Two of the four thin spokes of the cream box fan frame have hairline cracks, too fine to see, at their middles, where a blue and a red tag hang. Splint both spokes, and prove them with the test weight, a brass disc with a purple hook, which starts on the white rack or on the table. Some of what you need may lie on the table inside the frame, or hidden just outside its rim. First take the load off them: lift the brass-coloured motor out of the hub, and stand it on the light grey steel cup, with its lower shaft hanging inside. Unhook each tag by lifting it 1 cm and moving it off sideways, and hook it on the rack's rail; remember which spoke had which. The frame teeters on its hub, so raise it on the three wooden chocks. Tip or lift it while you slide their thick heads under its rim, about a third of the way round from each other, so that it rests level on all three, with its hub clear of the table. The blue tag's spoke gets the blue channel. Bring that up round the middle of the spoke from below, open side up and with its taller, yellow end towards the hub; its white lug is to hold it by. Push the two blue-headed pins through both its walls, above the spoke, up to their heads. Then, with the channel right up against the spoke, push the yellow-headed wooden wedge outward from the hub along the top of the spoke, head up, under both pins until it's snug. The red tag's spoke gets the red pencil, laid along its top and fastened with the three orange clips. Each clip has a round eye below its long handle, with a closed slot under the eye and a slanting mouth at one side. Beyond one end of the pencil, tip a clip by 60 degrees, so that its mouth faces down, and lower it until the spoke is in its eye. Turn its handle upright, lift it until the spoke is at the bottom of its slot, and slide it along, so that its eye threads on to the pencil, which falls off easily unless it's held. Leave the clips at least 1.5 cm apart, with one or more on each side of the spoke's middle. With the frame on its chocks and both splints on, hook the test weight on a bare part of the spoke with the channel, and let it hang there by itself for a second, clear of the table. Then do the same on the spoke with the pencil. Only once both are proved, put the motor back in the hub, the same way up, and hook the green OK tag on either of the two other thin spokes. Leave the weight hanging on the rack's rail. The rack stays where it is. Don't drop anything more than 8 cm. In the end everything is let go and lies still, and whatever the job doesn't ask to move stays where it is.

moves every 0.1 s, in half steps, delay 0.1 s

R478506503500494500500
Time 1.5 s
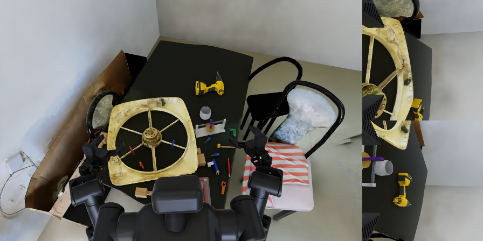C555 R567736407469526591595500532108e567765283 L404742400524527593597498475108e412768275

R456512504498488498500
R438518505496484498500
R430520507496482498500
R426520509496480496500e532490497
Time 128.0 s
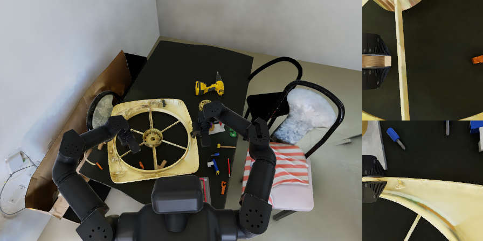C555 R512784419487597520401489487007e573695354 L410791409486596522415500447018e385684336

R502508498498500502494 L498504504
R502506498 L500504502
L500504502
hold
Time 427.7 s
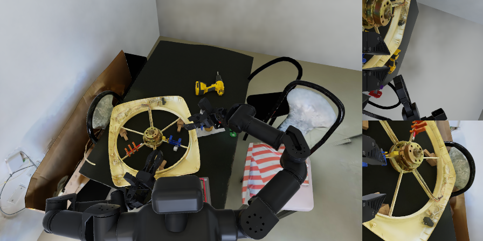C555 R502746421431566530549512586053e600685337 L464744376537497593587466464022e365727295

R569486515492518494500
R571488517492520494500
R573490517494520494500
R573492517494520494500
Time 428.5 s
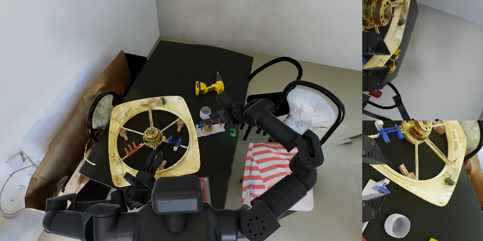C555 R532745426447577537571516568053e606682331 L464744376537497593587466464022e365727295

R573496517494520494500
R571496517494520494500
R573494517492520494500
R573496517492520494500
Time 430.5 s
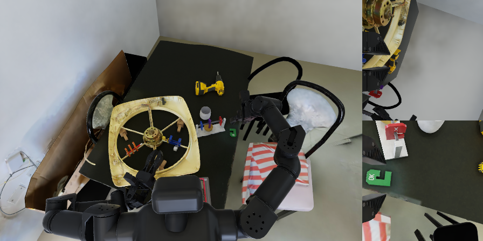C555 R578772436495595531600504502053e594687343 L464744376537497593587466464022e365727295

R498534504496508496500
R494536500494506498500
R496528502496506498500
R498522502498506498500
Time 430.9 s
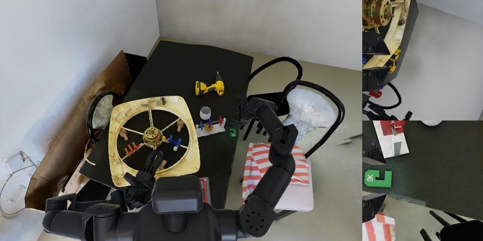C555 R577779436499596528600502497053e590690346 L464744376537497593587466464022e365727295

R498518502498506498500
R498516502
R498516502500504498500
R498516502
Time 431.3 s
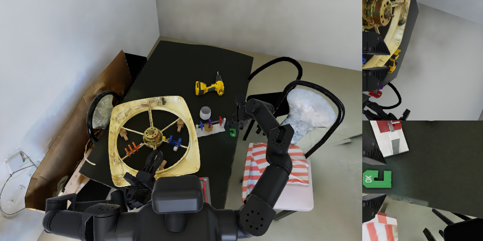C555 R577782437501596527600501493053e588692347 L464744376537497593587466464022e365727295

R496514500498502498500
R496508502
hold
hold
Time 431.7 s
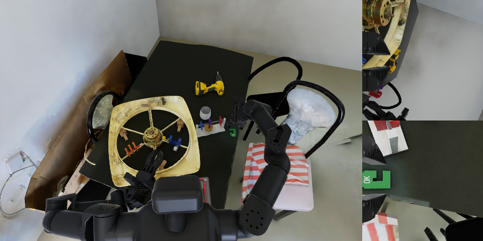C555 R576784437502596526600500492053e587693348 L464744376537497593587466464022e365727295

hold
hold
R500504500
R500506500
R502510502
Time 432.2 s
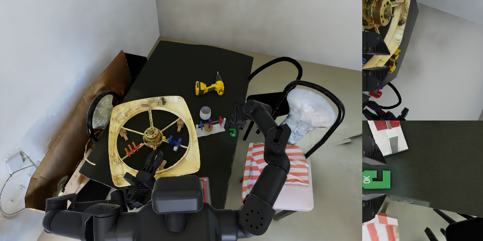C555 R576785437502597526600500492053e586693348 L464744376537497593587466464022e365727295

R502514506
R502512506
R500512504
R500512504
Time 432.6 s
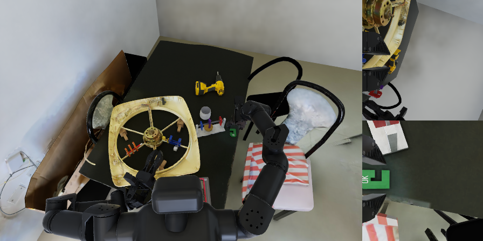C555 R576787437502597526600500492053e585694349 L464744376537497593587466464022e365727295

R500512504
R502512506
R502512506
R502510504
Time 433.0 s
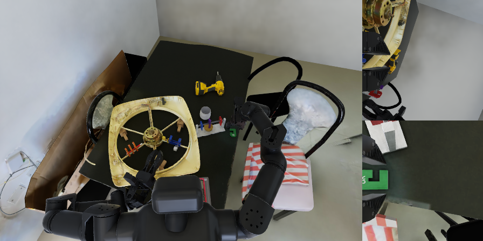C555 R576790438502597526600500492053e584696349 L464744376537497593587466464022e365727295

R502512504
R502514506
R500512504
R500510504
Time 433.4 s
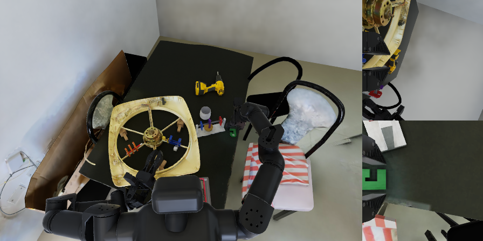C555 R576792438502597526600500492053e582697350 L464744376537497593587466464022e365727295

R502512506
R502512504
R502510502
R500510502
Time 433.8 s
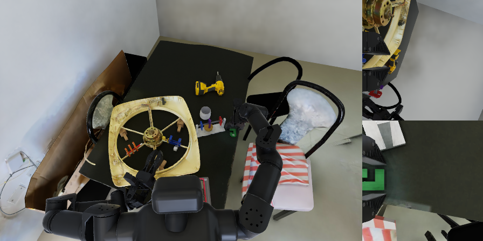C555 R576794439502597526600500492053e581698351 L464744376537497593587466464022e365727295

R500512502
R500512502
R502512502
R502510502
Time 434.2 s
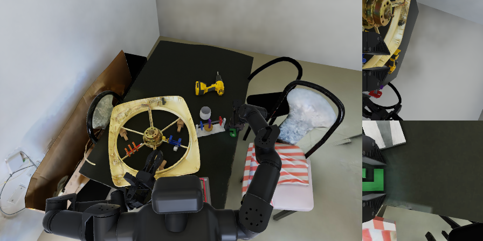C555 R576796439502597526600500492053e580699351 L464744376537497593587466464022e365727295

R500500500
R500500500
hold
hold
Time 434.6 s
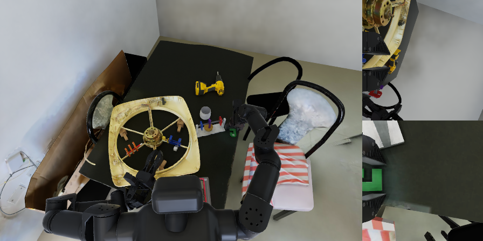C555 R576797440502596526600500492053e579699351 L464744376537497593587466464022e365727295

hold
hold
R502498498500500500460
R502494498500500500460
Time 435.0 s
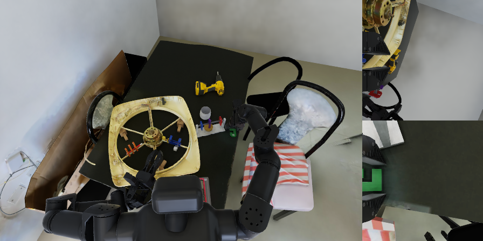C555 R576796440502596526600500492049e579699351 L464744376537497593587466464022e365727295

R502496498500500500460
R502498498500500500461
R502498500500500500461
R502498500500500500461
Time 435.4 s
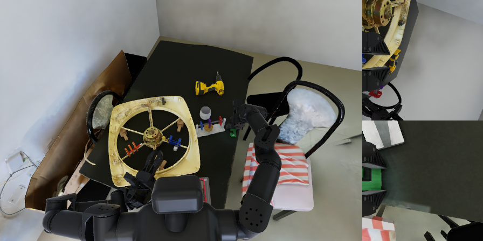C555 R576796440502596526600500492039e580698351 L464744376537497593587466464022e366727295

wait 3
R500484500 L505500514
R500470500 L511500529
R500444504500502502490 L518496547
R498428504502502504490 L521494559502498500500
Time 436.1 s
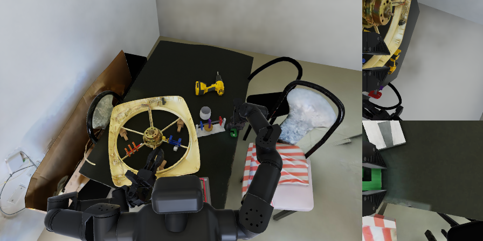C555 R577791438502597525600499493039e581696351 L466745381537498593587466465022e367729298

R500424508504502504490 L521492559
R496426504502502506490 L510494534
R486424501502502508490 L502496510
R486420503504504510490
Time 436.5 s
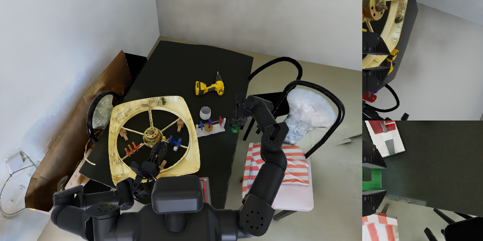C555 R576779438500597525600502491039e584691350 L468744388536497593587466465022e370731302

R494448504504502506490
R474462497504504510490
R451460486503508518490
R441452485505508522490
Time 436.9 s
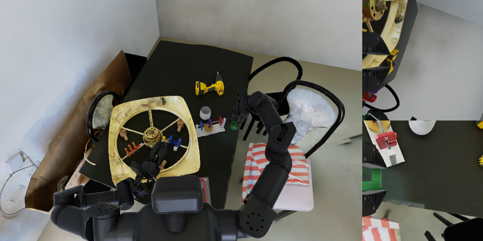C555 R572769437494596526599509488039e588687347 L468744388536497593587466465022e370731302

R464468492503504514490
R458480490503504514490
R443480483503508520490
R431480477503508524490
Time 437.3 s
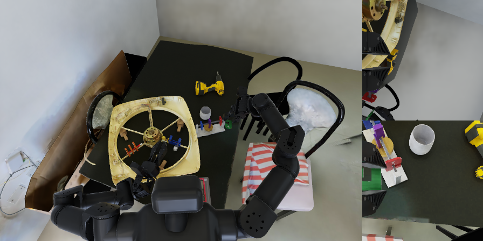C555 R560762434481594529596524483039e595688342 L468744388536497593587466465022e370731302

R459486486501504514490
R457490484501504514490
R441486483503508520490e527522475
R431486477503508524490
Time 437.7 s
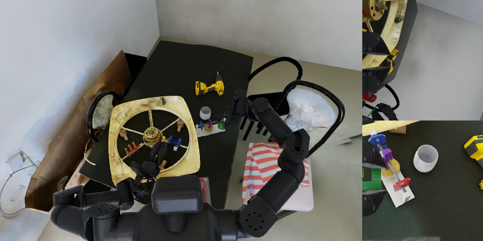C555 R551760432473591532592534480039e599689338 L468744388536497593587466465022e370731302

R455492484501506516490
R457492484501506516490
R441486481503508520490
R429486475503508524490
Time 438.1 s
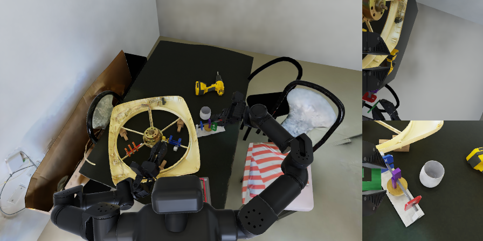C555 R538758428461585535584548476039e604693334 L468744388536497593587466465022e370731302

R455490482501504516490
R457490484501506514490
R443484485503510520490
R427486475503506524490
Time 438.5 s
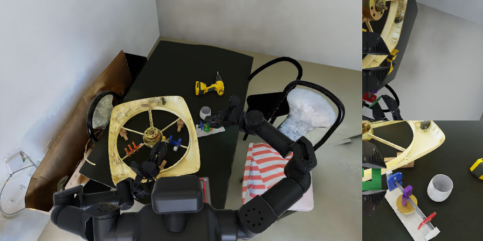C555 R529756425454580538577558473039e606695331 L468744388536497593587466465022e370731302

R457492482501504514490
R457492482501506514490e504522490
R443484483503508520490e504526490
R427488473503508524490
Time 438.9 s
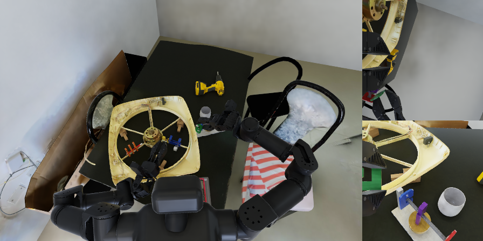C555 R515753421444571543566569471039e608698329 L468744388536497593587466465022e370731302

R457492482501506516490
R457492482501504514490
R445484486503508520490
R427486473501506524490
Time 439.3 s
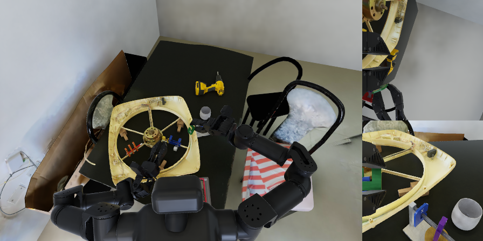C555 R507751418439564547556577469039e608701329 L468744388536497593587466465022e370731302

R453494480499504514490
R455492482501504514490e492532502
R441484483503508520490e486542503
R429488473501508522490
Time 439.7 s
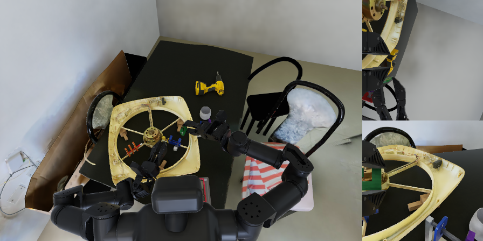C555 R494749414433553551543584468039e606706329 L468744388536497593587466465022e370731302

R451492480501504516490
R461492484501502512490
R466492491501506512490
R463490486501504512490e484534503
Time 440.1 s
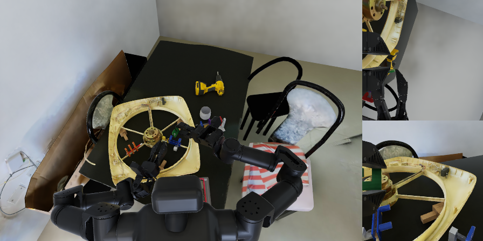C555 R485747411430546554532589467039e603712331 L468744388536497593587466465022e370731302

R472494489500502510490e486534499
R478496491500502508490
R482496495500502506490
R482494493500502506490
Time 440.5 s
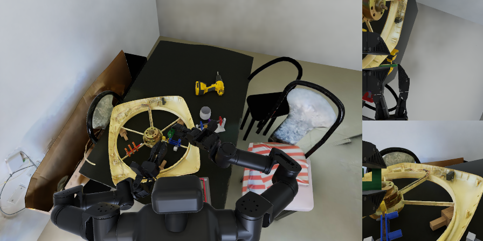C555 R481747410428542555528590467039e601716331 L468744388536497593587466465022e370731302

R486494495500502506490
R484494495502502506490
R486494497e488524497
R490496496e492522496
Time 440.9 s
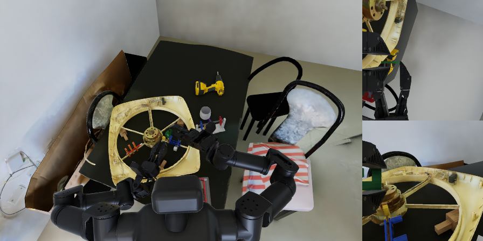C555 R478746409428539557524592468039e599718332 L468744388536497593587466465022e370731302

R496498498
hold
hold
hold
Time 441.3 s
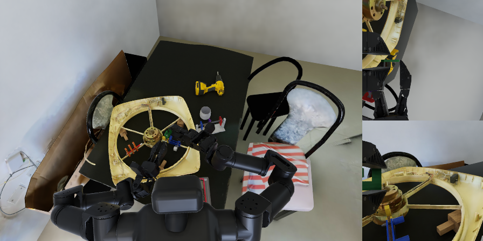C555 R477746408427539557524592467039e599720331 L468744388536497593587466465022e370731302

hold
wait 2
L504500506
L505502512
L511500523502500498500
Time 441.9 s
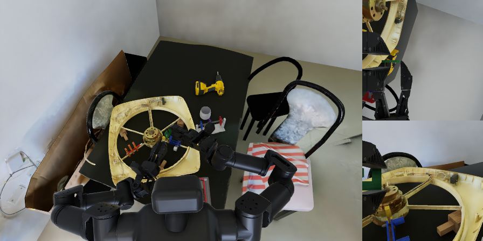C555 R477746408427539557523592467039e598720331 L468744389536497593588466465022e370731303

L513500527
L509498520
L507496516
L507498516
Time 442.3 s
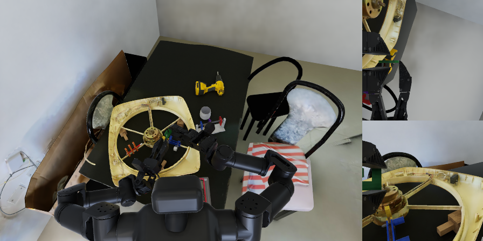C555 R477746408427539557523592467039e598720331 L470744394535496593587466465022e373733305

L507498516
L506498510
L508498508
L507498512
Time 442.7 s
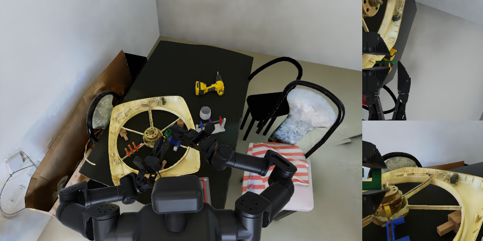C555 R477746408427539557523592467039e598720331 L471744396535496593587466465022e374733307

L507498514
L505496512
L504498504
hold
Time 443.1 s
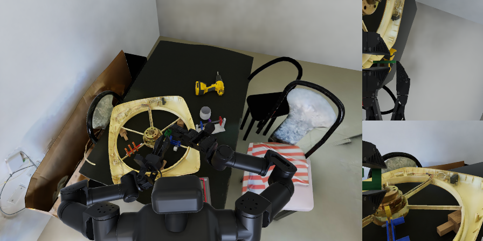C555 R477746408427539557523592467039e598720331 L472744398535496593587466465022e375734308

hold
hold
L502500500500498498479
L502500500500498498479
L502500500500500500486
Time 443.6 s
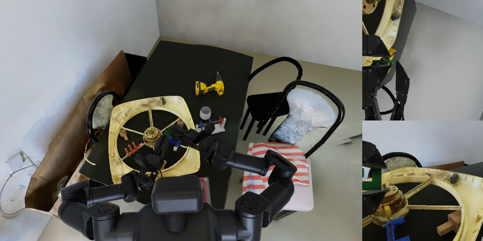C555 R477746408427539557523592467039e598720331 L472744398535495594587466466005e375734308

hold
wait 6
R500500500500500502514
R500500500500500502510
R500500500500500500508
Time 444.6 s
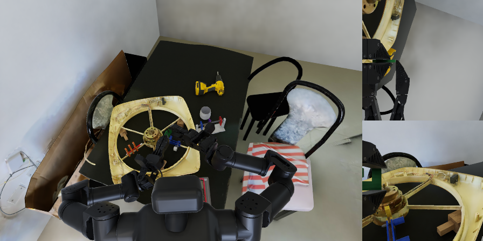C555 R477746408427538557523592467042e598721331 L472744398535495594588466466005e375734308

hold
hold
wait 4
R508496494
R514492491
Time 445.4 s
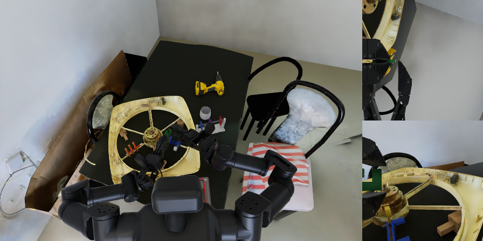C555 R477745408427538557523592468047e599720331 L472744398535495594588466466005e375734308

R516494491
R514496491
R512496491
R512496493
